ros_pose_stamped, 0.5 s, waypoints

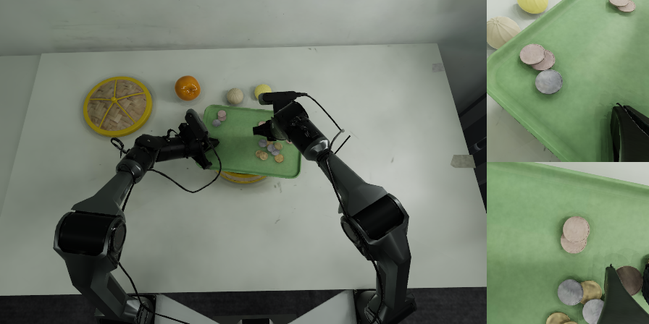R 452 -77 105, 33 1 -94, 7 -100 1, 23. L 433 104 82, 38 -65 -66, -86 -51 1, 0. Camera 55 14 912, 36 1 -93, -2 -100 -2
right_pose: {position: {x: 0.4516, y: -0.0770, z: 0.1053}, orientation: {x: 0.985, y: 0.035, z: 0.169, w: 0.000}}
right_gripper: {position: 0.0228}
left_pose: {position: {x: 0.4327, y: 0.1036, z: 0.0815}, orientation: {x: 0.791, y: -0.451, z: 0.357, w: 0.207}}
left_gripper: {position: 0.0000}

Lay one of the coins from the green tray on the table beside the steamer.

right_pose: {position: {x: 0.4599, y: -0.2190, z: 0.1007}, orientation: {x: 0.978, y: 0.108, z: 0.179, w: -0.016}}
right_gripper: {position: 0.0199}
